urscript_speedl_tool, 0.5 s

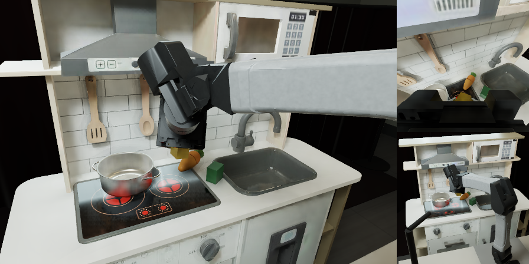R -28 243 490, -7 48 87, 100 7 4, 35. Camera 355, 2 39 92, 100 -5 0

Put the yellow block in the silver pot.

speedl(in_tool([0.012, -0.118, 0.022, 0.34, 0.14, -0.19]), a=5)
rq_move(255)
